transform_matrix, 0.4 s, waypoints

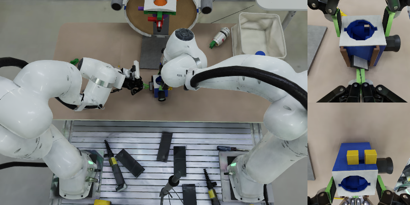R 357 7 97, -3 21 -98, -99 -10 1, 72. L 353 80 54, 8 -77 -64, -99 -10 0, 0. Camera -245 18 1165, 42 2 -91, 2 -100 -1
right matrix: 0.100 -0.995 -0.027 0.357 -0.973 -0.104 0.209 0.007 -0.210 0.005 -0.978 0.097; gripper: 0.072
left matrix: 0.064 -0.995 0.077 0.353 -0.633 -0.100 -0.768 0.080 0.771 0.000 -0.636 0.054; gripper: 0.000

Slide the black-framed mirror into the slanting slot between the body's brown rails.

right matrix: 0.101 -0.995 -0.021 0.356 -0.973 -0.103 0.205 0.008 -0.206 0.000 -0.979 0.096; gripper: 0.032
left matrix: 0.065 -0.995 0.079 0.356 -0.636 -0.102 -0.765 0.066 0.769 0.000 -0.639 0.054
